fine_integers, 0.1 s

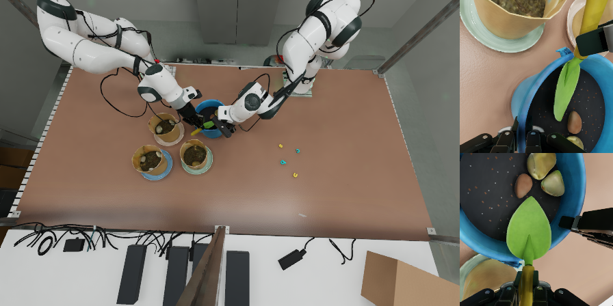R 458 -130 218, 22 41 -89, 17 88 45, 17. L 424 -21 166, -14 -40 -91, -64 -67 39, 12. Camera 875 27 1047, -31 0 -95, -3 100 1
45776,-13014,21794,3236,28686,6571,1684,42436,-2118,16591,25313,-9627,100,1180

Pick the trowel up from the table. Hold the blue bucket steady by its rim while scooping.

45143,-13120,21212,3451,28367,6288,7,41838,-1763,16012,25639,-9581,-169,10
